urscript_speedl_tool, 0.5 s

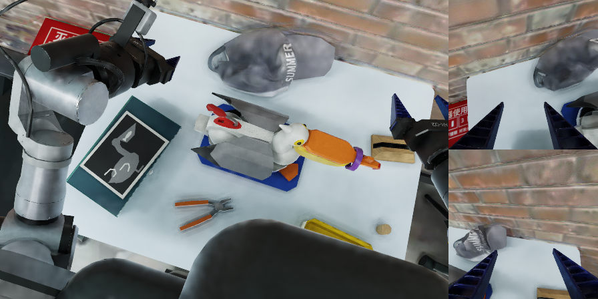R 355 642 267, -8 37 93, 99 15 3, 85. L -122 689 394, 44 64 63, 82 1 -57, 63. Camera 872, 0 97 26, 100 0 0

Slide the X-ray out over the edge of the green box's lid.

speedl(in_tool([-0.019, -0.027, -0.057, 0.22, -0.14, 0.14]), a=5) # right
rq_move(69) # right
speedl(in_tool([-0.086, 0.012, -0.054, -0.06, -0.19, 0.03]), a=5) # left
rq_move(158) # left
